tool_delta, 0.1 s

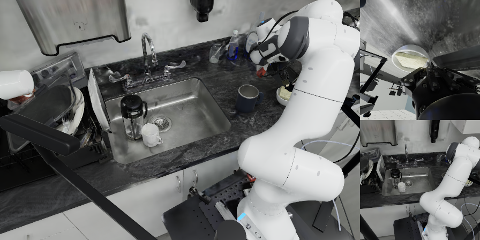R 526 799 910, 51 81 -30, 26 18 95, 7. Camera 997, 0 75 66, 100 0 0

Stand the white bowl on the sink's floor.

R498499499500500500494
